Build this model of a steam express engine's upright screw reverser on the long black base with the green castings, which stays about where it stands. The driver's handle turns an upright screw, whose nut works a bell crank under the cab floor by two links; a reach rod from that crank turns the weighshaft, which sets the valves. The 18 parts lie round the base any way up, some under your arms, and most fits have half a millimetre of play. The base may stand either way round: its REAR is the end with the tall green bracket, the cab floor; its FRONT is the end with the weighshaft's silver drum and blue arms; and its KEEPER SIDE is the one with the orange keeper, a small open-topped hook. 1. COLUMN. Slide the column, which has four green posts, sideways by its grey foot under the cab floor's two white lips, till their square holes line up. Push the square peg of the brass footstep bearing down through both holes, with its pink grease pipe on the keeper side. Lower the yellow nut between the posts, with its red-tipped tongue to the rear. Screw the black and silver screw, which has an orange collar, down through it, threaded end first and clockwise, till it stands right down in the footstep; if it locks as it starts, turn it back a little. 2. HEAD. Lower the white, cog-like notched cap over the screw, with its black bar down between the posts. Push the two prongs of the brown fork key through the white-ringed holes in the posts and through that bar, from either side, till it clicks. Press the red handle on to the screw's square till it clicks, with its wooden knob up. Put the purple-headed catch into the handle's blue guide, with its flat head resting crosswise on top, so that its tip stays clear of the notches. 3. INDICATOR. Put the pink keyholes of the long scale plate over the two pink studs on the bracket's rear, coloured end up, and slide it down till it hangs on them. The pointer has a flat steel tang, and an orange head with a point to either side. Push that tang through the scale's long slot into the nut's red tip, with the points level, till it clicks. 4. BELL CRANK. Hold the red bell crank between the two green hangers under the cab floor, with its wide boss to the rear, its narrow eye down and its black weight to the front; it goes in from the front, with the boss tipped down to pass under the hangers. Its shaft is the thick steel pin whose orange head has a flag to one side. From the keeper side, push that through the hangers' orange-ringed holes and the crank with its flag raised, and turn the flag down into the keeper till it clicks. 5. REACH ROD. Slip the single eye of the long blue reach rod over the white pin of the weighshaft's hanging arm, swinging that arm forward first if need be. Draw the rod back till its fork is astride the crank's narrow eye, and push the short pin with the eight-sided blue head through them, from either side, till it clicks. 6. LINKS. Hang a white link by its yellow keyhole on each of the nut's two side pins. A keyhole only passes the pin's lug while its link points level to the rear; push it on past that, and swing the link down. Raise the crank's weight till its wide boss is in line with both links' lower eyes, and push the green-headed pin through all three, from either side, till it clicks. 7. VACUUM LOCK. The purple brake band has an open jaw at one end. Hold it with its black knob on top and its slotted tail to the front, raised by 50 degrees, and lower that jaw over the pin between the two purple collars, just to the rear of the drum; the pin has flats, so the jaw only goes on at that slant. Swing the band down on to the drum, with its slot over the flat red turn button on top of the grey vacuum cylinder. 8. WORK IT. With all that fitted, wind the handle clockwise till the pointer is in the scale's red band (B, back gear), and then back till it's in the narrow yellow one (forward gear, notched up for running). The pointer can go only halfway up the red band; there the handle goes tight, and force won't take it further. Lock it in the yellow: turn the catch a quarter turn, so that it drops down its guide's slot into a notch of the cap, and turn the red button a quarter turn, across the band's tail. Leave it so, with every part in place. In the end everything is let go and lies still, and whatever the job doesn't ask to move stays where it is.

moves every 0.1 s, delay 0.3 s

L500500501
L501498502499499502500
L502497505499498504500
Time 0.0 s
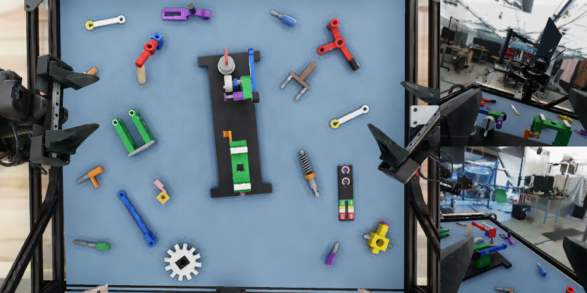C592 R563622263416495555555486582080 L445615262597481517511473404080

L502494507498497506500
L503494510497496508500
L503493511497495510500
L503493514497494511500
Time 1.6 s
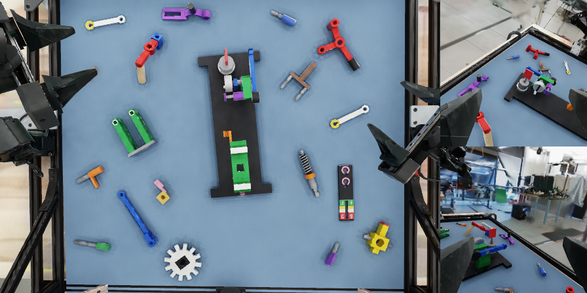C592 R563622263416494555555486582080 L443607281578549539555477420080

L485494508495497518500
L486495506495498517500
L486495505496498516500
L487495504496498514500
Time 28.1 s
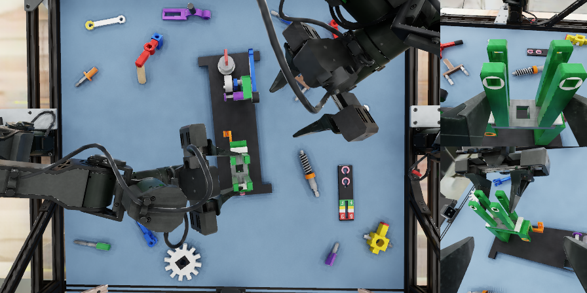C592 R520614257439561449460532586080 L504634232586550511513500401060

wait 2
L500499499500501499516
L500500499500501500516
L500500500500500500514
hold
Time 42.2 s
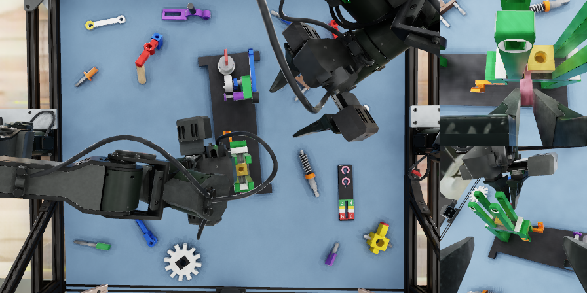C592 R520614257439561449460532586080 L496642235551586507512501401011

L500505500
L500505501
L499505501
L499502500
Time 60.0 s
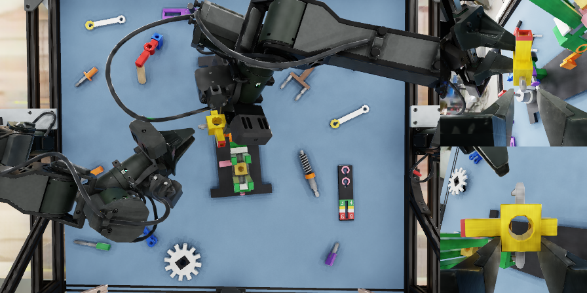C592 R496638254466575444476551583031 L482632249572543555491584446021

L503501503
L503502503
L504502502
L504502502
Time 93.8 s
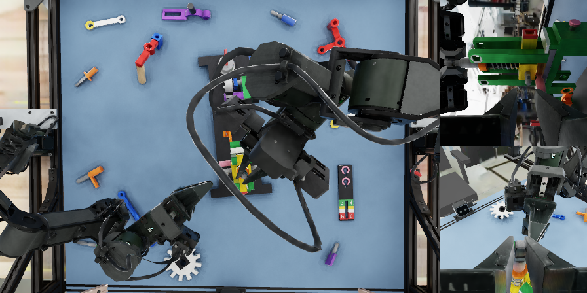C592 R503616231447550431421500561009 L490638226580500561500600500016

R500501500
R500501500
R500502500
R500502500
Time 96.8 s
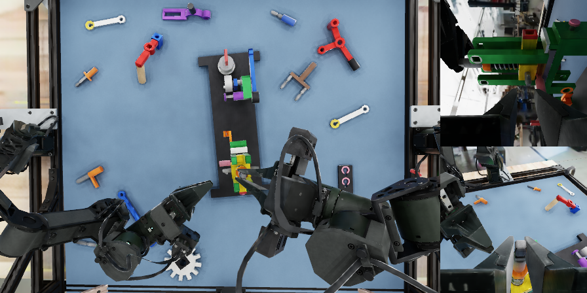C592 R502617233416549524527500596009 L490638226580500561500600500016

R501500502500521500491
R501500501500520500491
R501500501499519500491
R501500502499519501491
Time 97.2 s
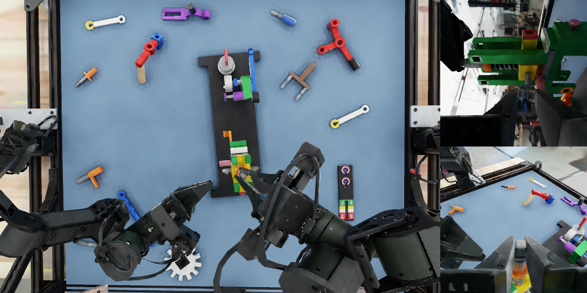C592 R502617234428549548556501583009 L490638226580500561500600500016

R501500501500518500491
R500500501500516500491
R500500501500513500491
R500500501500511500491
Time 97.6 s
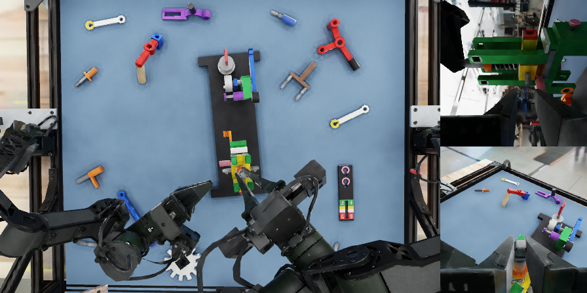C592 R503617234443549566576501565009 L490638226580500561500600500016

R500501500499506500491
hold
hold
hold
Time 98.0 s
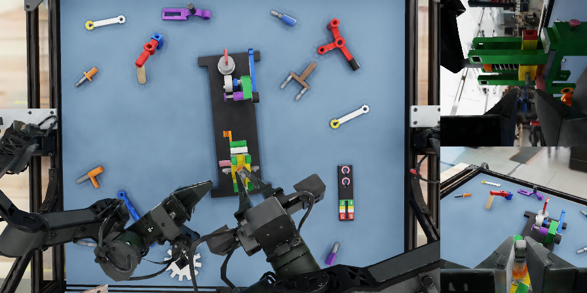C592 R503617234455549575586501551009 L490638226580500561500600500016

hold
R500500501500500500519
R500500500500500500519
R500500500500500500516
hold
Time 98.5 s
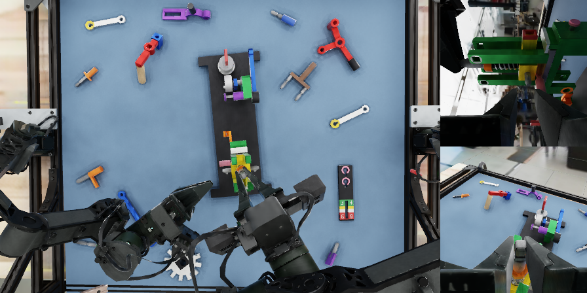C592 R503617235456549575586501550010 L490638226580500561500600500016

hold
hold
hold
R500499500500496500500
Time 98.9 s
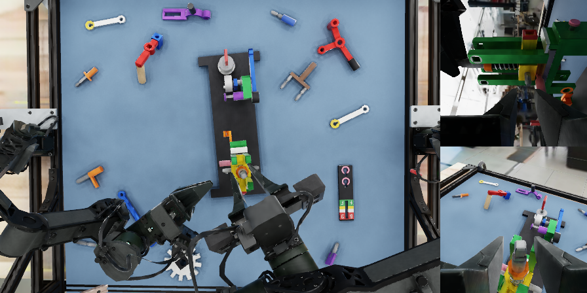C592 R503618235456549575587500550027 L490638226580500561500600500016

R500500500500492500500
R499500500501488500500
R499501499501485500500
R499501499501483500500
R499500499500481500500
R499501499500480499500
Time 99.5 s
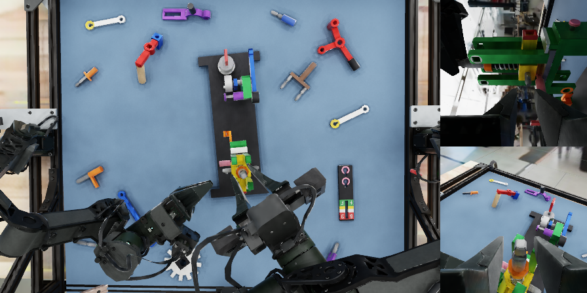C592 R503618234447549569580500561027 L490638226580500561500600500016

R499500498500480500500
R499500498501480500500
R499500499501479500500
R499500498501479500500
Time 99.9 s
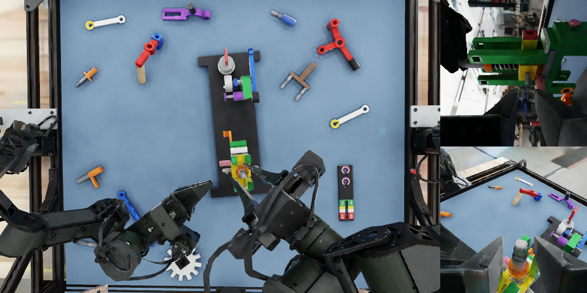C592 R502618234431549553561500579027 L490638226580500561500600500016

R500500498501479500500
R500500498501479500500
R499500497501478500500
R499500498501479500500
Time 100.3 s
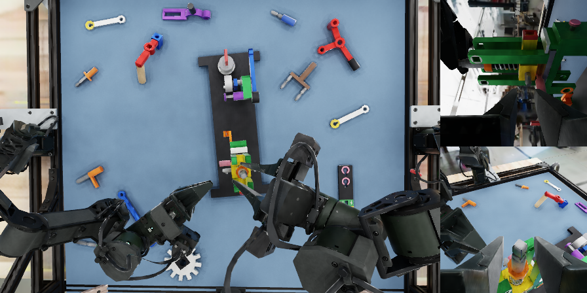C592 R502618233419549531536500593027 L490638226580500561500600500016

R500500497500479500500
R501501497500479500500
R501500498501479500500
R500500497501479500500
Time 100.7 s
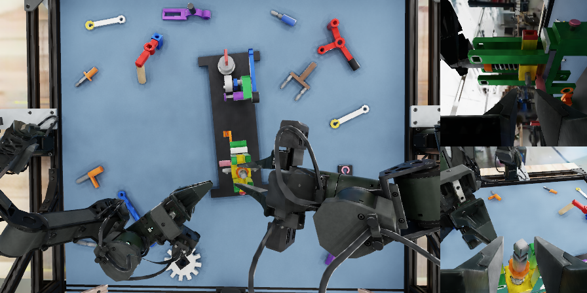C592 R502618232413550506508500600027 L490638226580500561500600500016

R500500498501479500500
R501500498501479500500
R501500497501479500500
R500500498501482500500
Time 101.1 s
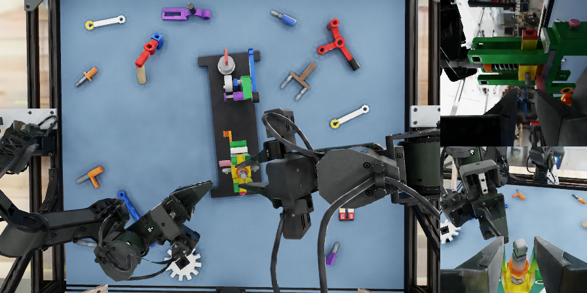C592 R502618232415550485482500598027 L490638226580500561500600500016

R501500498500485500500
R500500500500492500500
hold
hold
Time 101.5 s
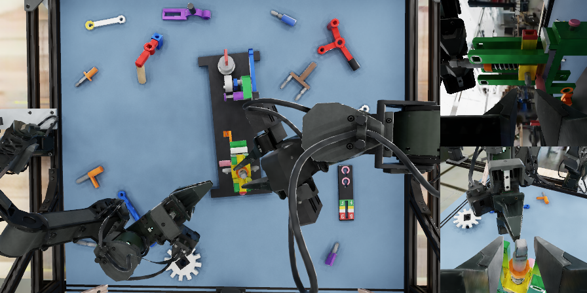C592 R502618231423550460454500589027 L490638226580500561500600500016

hold
hold
hold
hold
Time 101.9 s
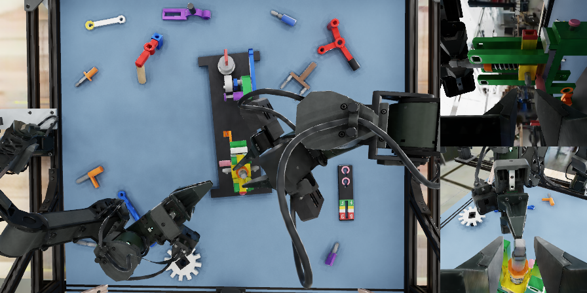C592 R502617231425549456450500587027 L490638226580500561500600500016

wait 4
R500501500500500500473
R500500500500499500473
R500501500500500500484
R500500499500500500492
R501501500500500500492
R501500500500500500491
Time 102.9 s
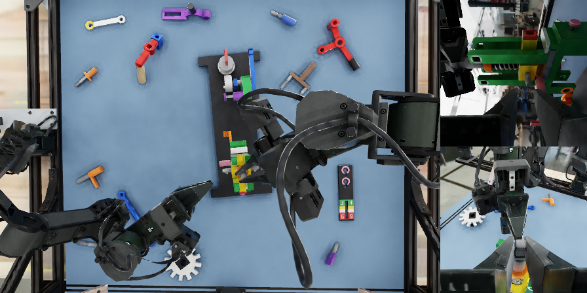C592 R502617231425549456450500586009 L490638226580500561500600500016

R500501501500505500491
R499500501500511500491
R499501502499517500491
R500501503499519500491
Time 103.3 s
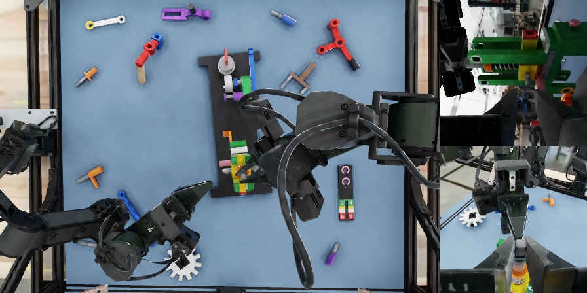C592 R503617231425549457450500587009 L490638226580500561500600500016

R500501503499520500491
R499500503499520500491
R500500503499520500491
R500501503499520500491
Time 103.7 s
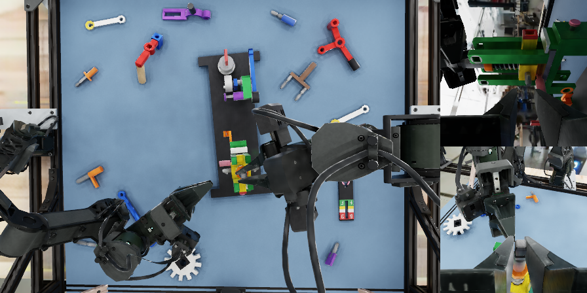C592 R502617232417549474470500595009 L490638226580500561500600500016

R500501503500520500491
R500501503499520500491
R500499502499520500491
R501500503499520500491
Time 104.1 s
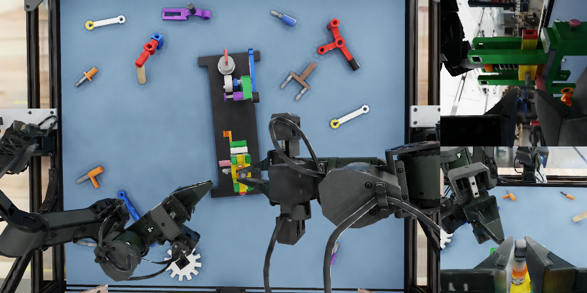C592 R502618232413549497497500600009 L490638226580500561500600500016

R501499503500520500491
R501501502500520500491
R500500502499520500491
R500499502499520500491
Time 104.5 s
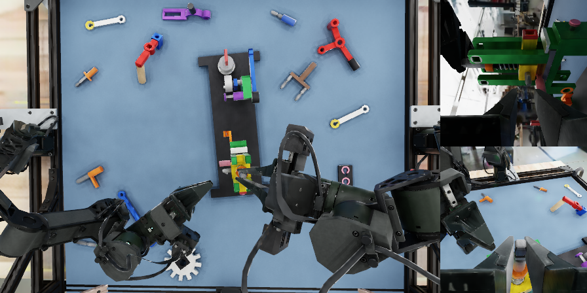C592 R502618233415549521524500597009 L490638226580500561500600500016

R501500502499520500491
R501500502500519500491
R501500502500519500491
R501500501499519500491
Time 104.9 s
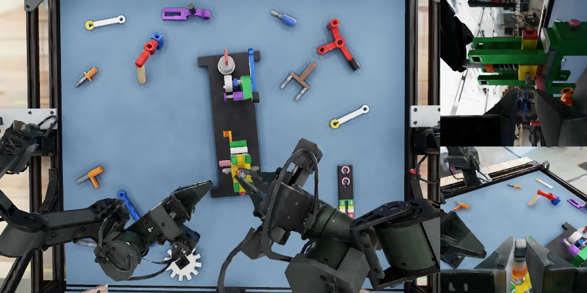C592 R502618233423549541547500588009 L490638226580500561500600500016

R501500501499519501491
R501500501500517500491
R500499501500516501491
R500499501500515501491
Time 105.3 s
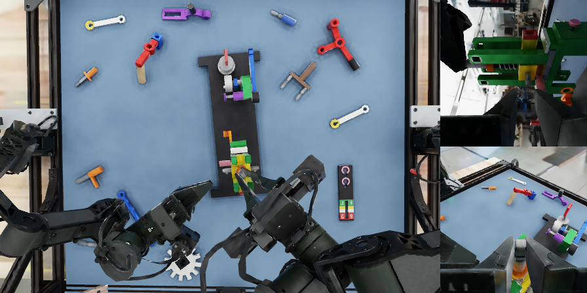C592 R503618234439549562571500570009 L490638226580500561500600500016

R500499501500512500491
R501499501499510500491
R500500501500506500491
hold
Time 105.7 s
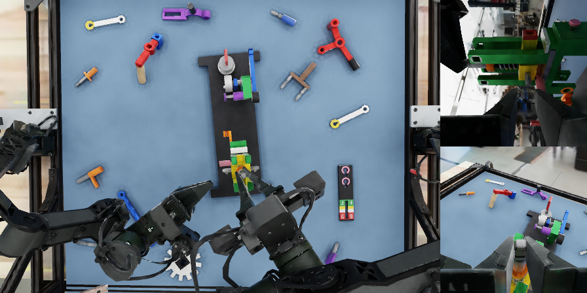C592 R503618234453549574585501553009 L490638226580500561500600500016

hold
hold
hold
R500500500500500500519
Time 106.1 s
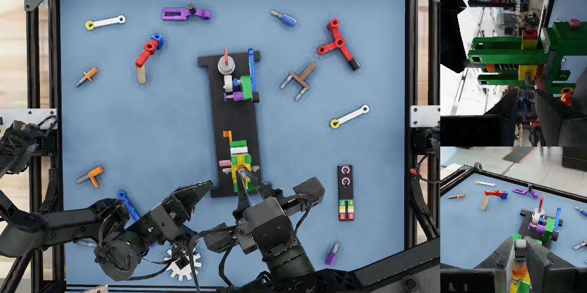C592 R503618234459549577588501547009 L490638226580500561500600500016

R500499500500500500519
R500500500500500500516
hold
hold
hold
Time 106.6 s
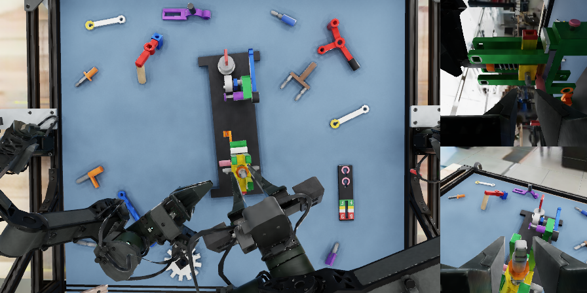C592 R503618235459549577588500547025 L490638226580500561500600500016

hold
R500500500500497500500
R500501500500493500500
R499500500500489500500
R499501499500487499500
R499500499500485500500
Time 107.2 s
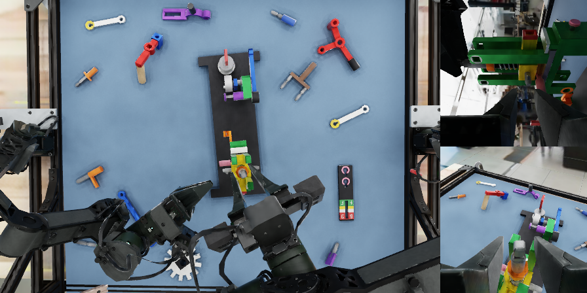C592 R503618235458549577588501548027 L490638226580500561500600500016

R499501499501484500500
R499500499501483500500
R499501499501482500500
R500501498500481500500
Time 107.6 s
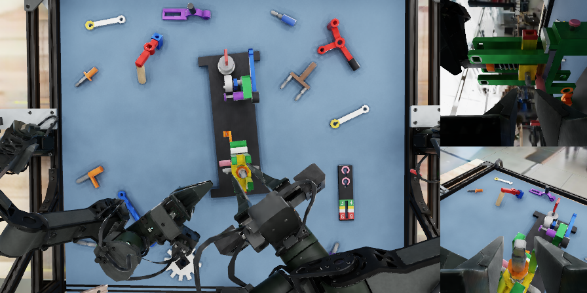C592 R503618234443549566576501565027 L490638226580500561500600500016

R499501498501480500500
R499500498501480500500
R499499498500480500500
R499499499500481500500
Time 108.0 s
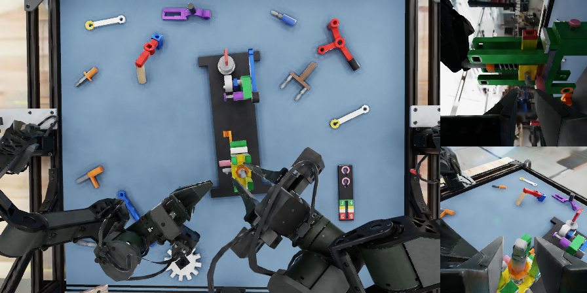C592 R502618234429549550557500582027 L490638226580500561500600500016

R499500498501481500500
R500500498501481500500
R500501498501480500500
R500500497501480500500
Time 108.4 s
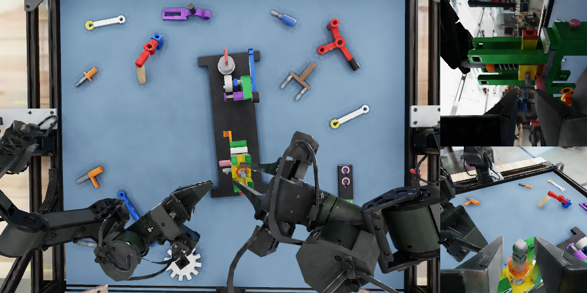C592 R502618233418549529533501594027 L490638226580500561500600500016

R500500498501480500500
R500499497500480500500
R500499498501481500500
R501500497501480500500
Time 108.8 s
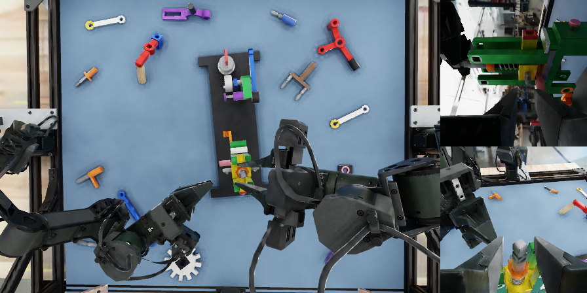C592 R502618233413550506507500600027 L490638226580500561500600500016

R501500497501480501500
R501500498501480501500
R500500498501481500500
R500499499501484500500
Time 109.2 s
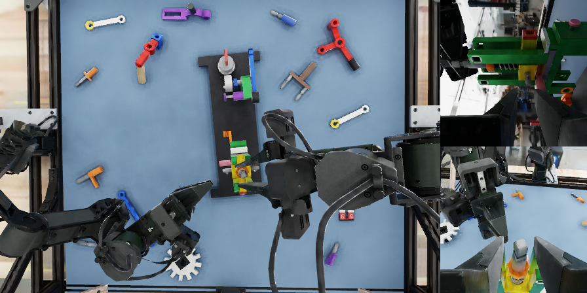C592 R502618232415550486483500599027 L490638226580500561500600500016

R501499499500486500500
R501500498500492500500
hold
hold
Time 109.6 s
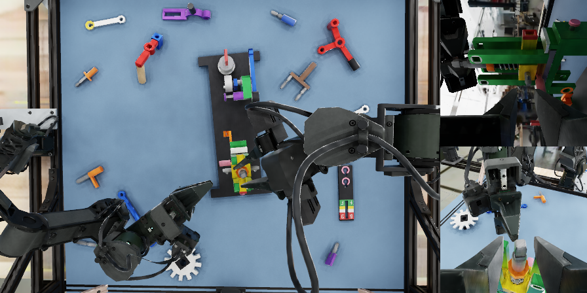C592 R502618231422549462457500590027 L490638226580500561500600500016

hold
hold
hold
hold
